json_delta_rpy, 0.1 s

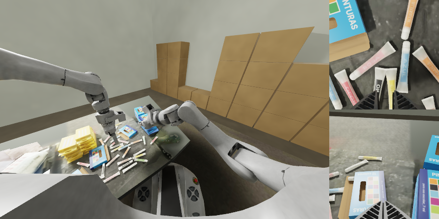R 284 204 131, 51 66 -56, 79 -61 -1, 0. L 186 347 54, -1 -1 -100, -79 -62 1, 17. Base. Camera -237 25 554, 86 0 -51, 0 -100 0

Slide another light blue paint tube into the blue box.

{"right": {"position": {"x": -4.6, "y": 3.7, "z": -0.1}, "rotation": {"roll": 0.2, "pitch": 0.1, "yaw": 0.4}}, "left": {"position": {"x": -4.5, "y": -1.9, "z": 0.1}, "rotation": {"roll": 0.1, "pitch": -0.2, "yaw": -0.8}}}
